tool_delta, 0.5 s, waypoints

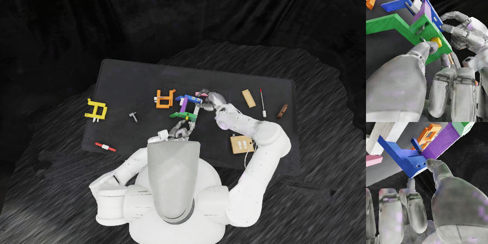R 78 1185 496, -74 64 20, -26 0 -97, 39, tips -48 -72 200, -45 -120 200, -24 -78 98, -3 -82 92, 18 -87 80. L 13 1199 372, 36 -17 92, 92 -8 -38, 17, tips -42 80 195, -42 103 194, -25 75 101, -5 78 96, 15 80 86. Camera 1288, -1 96 30, 100 1 0

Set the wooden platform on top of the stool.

R508518438482512502502t500499500i500501500r500500500 L502502493500500500503t500500500i500500500l500500500
